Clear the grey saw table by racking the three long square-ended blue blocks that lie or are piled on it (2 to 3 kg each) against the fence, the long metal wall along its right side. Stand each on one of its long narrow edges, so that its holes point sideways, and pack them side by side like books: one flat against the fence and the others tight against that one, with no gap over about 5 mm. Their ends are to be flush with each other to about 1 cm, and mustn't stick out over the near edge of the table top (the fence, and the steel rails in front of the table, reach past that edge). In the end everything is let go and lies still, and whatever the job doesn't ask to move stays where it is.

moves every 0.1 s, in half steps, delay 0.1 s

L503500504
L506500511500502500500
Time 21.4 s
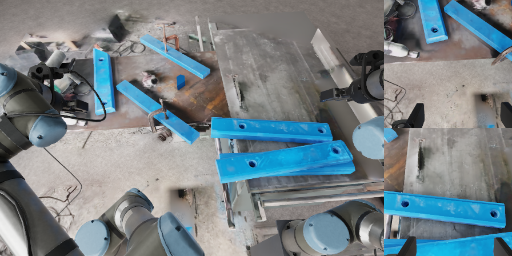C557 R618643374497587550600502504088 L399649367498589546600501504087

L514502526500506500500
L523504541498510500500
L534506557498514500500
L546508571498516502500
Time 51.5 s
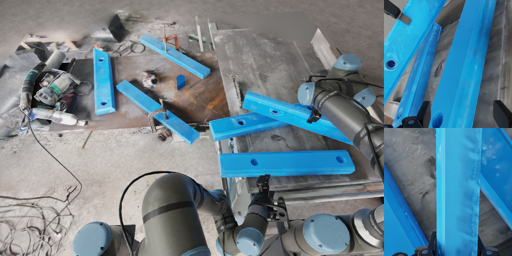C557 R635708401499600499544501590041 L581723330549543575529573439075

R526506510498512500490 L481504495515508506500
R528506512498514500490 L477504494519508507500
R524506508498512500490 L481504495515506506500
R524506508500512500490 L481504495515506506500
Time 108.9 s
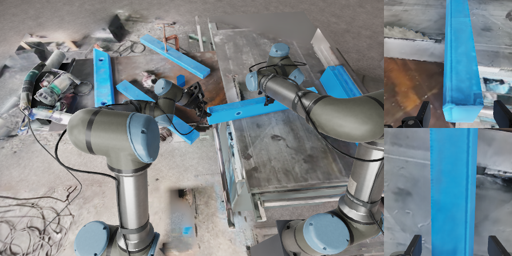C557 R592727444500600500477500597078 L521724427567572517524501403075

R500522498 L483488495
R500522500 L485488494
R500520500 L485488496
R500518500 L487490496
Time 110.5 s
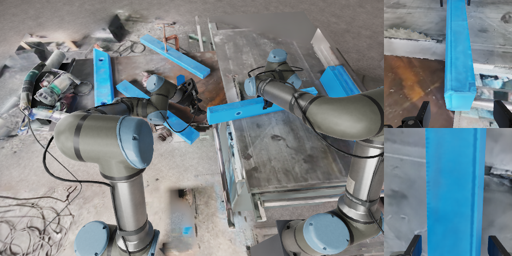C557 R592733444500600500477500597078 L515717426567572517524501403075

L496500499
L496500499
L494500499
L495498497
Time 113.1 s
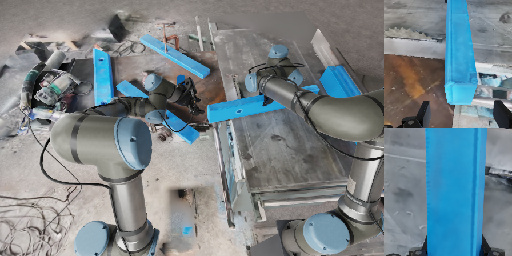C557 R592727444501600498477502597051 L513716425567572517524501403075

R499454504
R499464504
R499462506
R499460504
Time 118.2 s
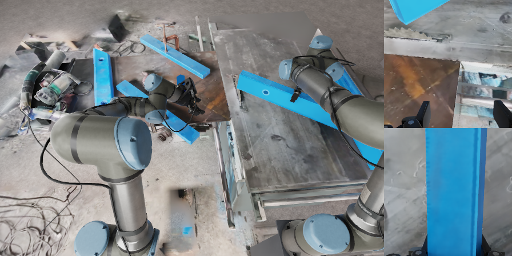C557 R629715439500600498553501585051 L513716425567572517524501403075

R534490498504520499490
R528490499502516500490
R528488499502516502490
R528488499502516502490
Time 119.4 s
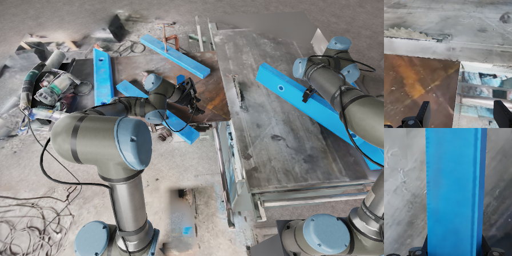C557 R645715436500600499576501565051 L513716425567572517524501403075

R534492498502516500490
R529492501502514500490
R528492499502514500490
R528494499502514500490
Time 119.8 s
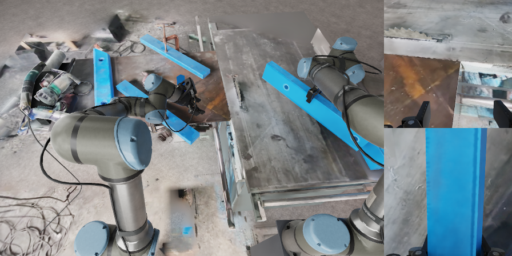C557 R650715436500600499582500558051 L513716425567572517524501403075

R534494498502516500490
R529494501502514500490
R527492502502514500490
R528492499502514502490
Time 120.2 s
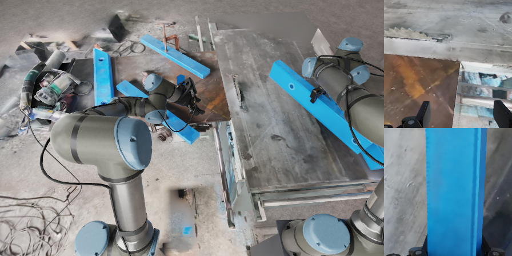C557 R655715435500600499587500550051 L513716425567572517524501403075

R532492499502516502490
R528494499500514500490
R528494499500512500490
R530494499502512500490
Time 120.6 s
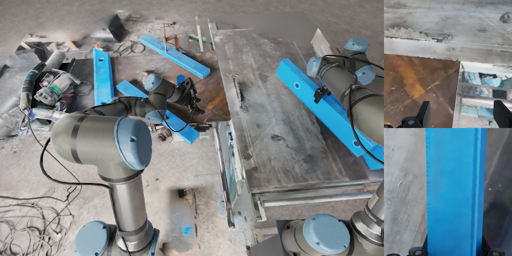C557 R660715434500600499591501542051 L513716425567572517524501403075

R534492498502514500490
R527492502502512500490
R528494499502512500490
R530494499502512500490
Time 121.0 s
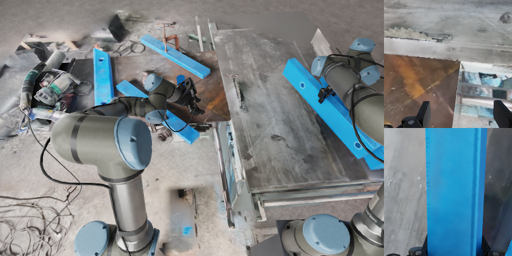C557 R666715433500600499594501535051 L513716425567572517524501403075

R535492500502514500490
R528494499500512500490
R528492499502512500490
R528494499502512500490
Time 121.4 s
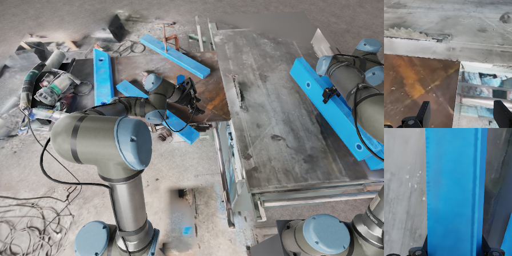C557 R671715433500600499596501528051 L513716425567572517524501403075

R532492499502512500490
R529492501502510500490
R528492499502510500490
R528494499502510500490
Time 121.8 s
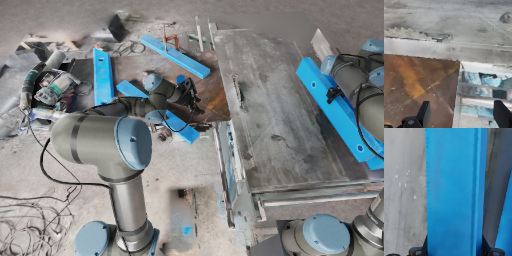C557 R676715432500600499598500521051 L513716425567572517524501403075

R532494499502512500490
R528492499502510500490
R528492499502510500490
R530492499502508500490
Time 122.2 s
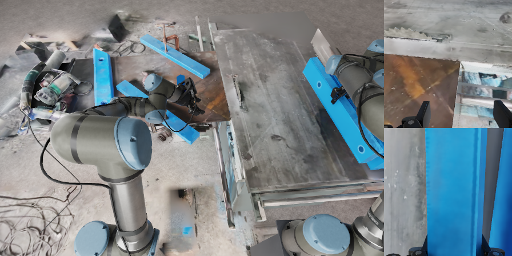C557 R681715431500600499599500514051 L513716425567572517524501403075

R534494498502508500490
R528494499502506500490
R522504500
R518512501502504500490
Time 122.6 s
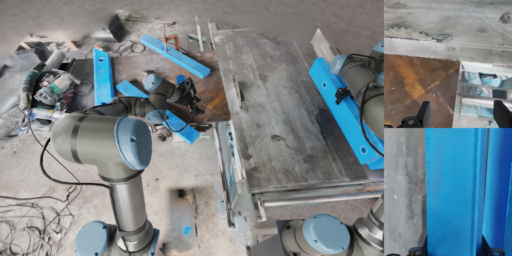C557 R687715430500600499599500510051 L513716425567572517524501403075

R518514501
R510518500
R505522503
R500526502
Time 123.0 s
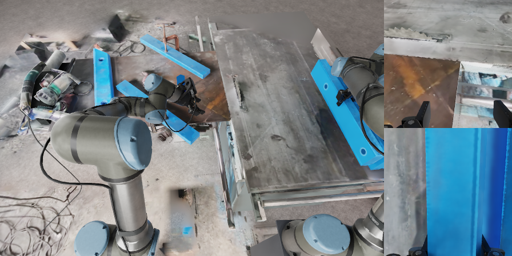C557 R689720430500600499600500508051 L513716425567572517524501403075

R501520504
R500518502
R501516504
R500516502
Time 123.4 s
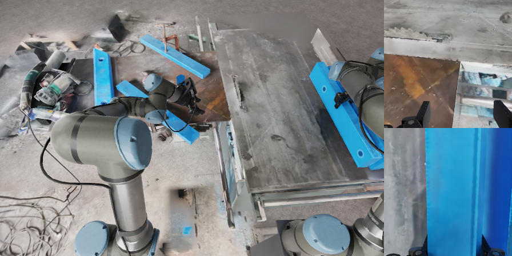C557 R689725430500600499600500508051 L513716425567572517524501403075

R501514504
R500512502
R500510502
R501506504
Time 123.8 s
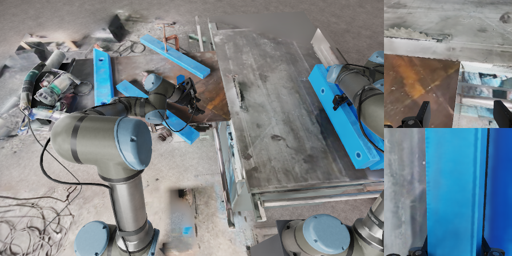C557 R689728430500600499600500508051 L513716425567572517524501403075

R501504504
R501504504
R501504504
R501506504
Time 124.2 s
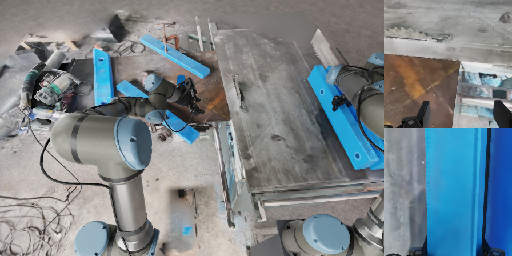C557 R689729430500600499600500508051 L513716425567572517524501403075

R500504502
R500502502
R500500502
R501500504
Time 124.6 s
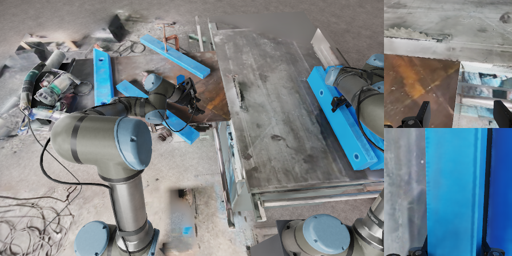C557 R689731430500600499600500508051 L513716425567572517524501403075

R501502504
R501502504
hold
R500500502
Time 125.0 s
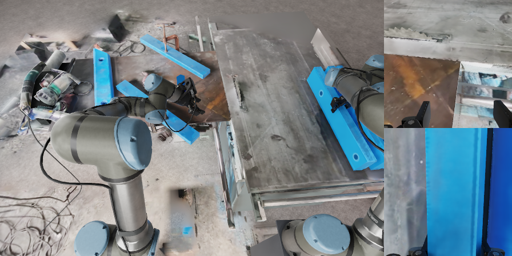C557 R689732430500600499600500508051 L513716425567572517524501403075

R500500502
R500502502
R501500504
R501500504
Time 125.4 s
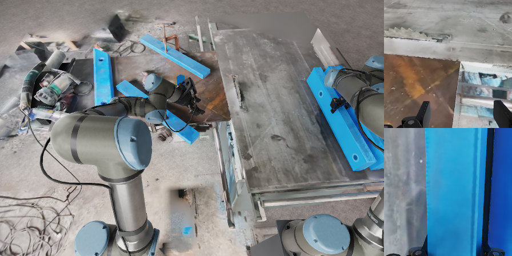C557 R689733430500600499600500508051 L513716425567572517524501403075

R501500504
R501498504
hold
hold
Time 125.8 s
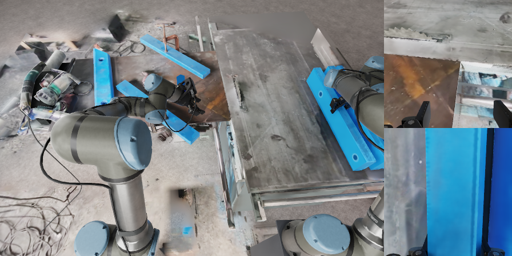C557 R689733430500600500600500509051 L513716425567572517524501403075

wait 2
R500498502500502500514
R500498500500502500511
R500498500500502500511
R500498500500500500508
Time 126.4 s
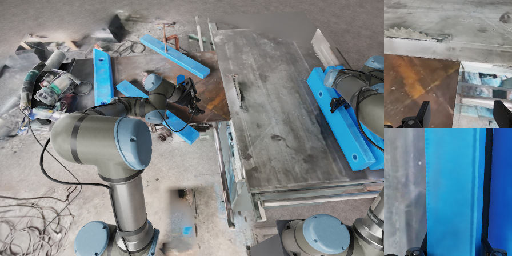C557 R689733431500600500600500508058 L513716425567572517524501403075

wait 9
R500490500
R500478500
R500466500
R500464500
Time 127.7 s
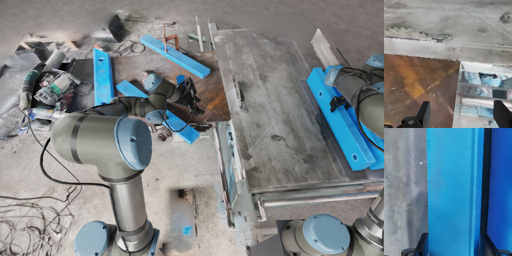C557 R689731430500600500600500508062 L513716425567572517524501403075

R500476500
R500478500
R500474500
R500464500
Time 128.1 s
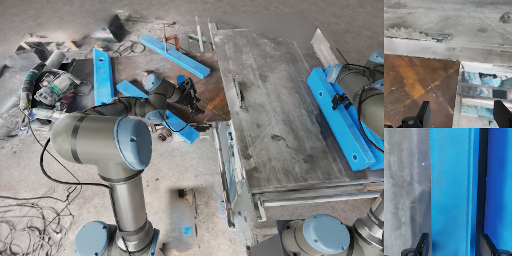C557 R689726430500600500600500508062 L513716425567572517524501403075

R500464500
R500478500
R496480501498490498500
R490480500497482496500
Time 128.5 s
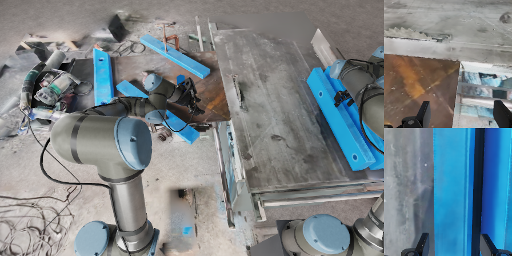C557 R689721430500600500600500508062 L513716425567572517524501403075

R486480498495470493500
R481490497494466491500
R481498495490460489500
R479500495492460491500
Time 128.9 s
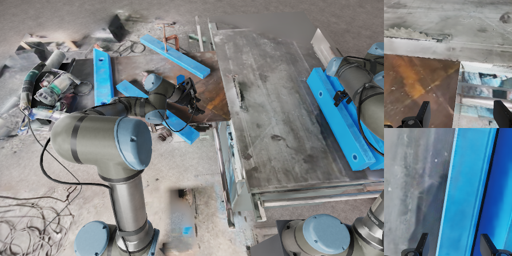C557 R687719430505600497597496526062 L513716425567572517524501403075

R481498495492460491500
R479498495492462491500
R481498497492462489500
R479500497492462489500
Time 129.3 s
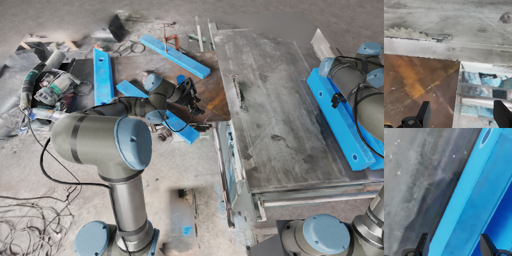C557 R683718430512599494587493549062 L513716425567572517524501403075

R481498497492460491500
R479498497492460491500
R481498497492462491500
R481500497492462491500
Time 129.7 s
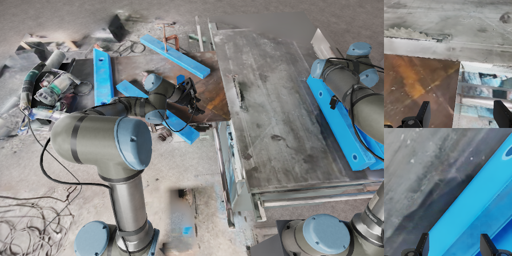C557 R679718429519598492572491569062 L513716425567572517524501403075

R483500497492464491500
R483502497492464491500
R486506498492462491500
R488510498492460491500
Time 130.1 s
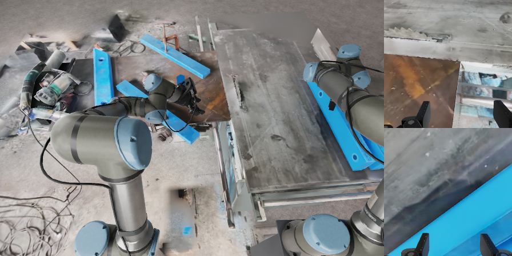C557 R676719429526596493553492584062 L513716425567572517524501403075

R492518499492458489500
R496524499492460489500
R498530500492460489500
R500532500492462491500
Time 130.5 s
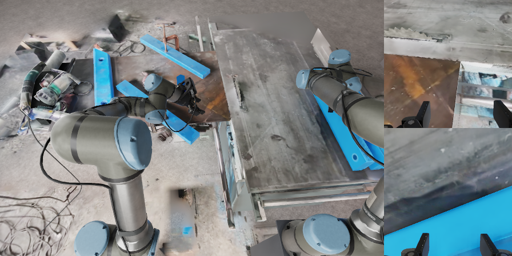C557 R675723428534594496527494596062 L513716425567572517524501403075

R500522500495474495500
R502522500495474495500
R502526500493472493500
R502524498493476493500
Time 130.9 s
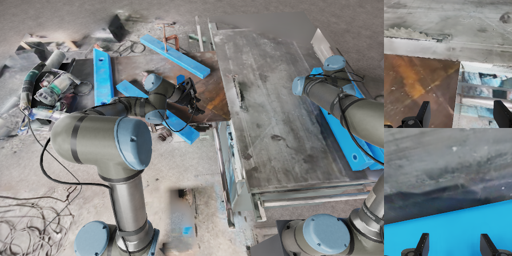C557 R675726429538593500511496599062 L513716425567572517524501403075

R502526500495478495500
R502528500495478495500
R502526500495480495500
R502524500497490496500
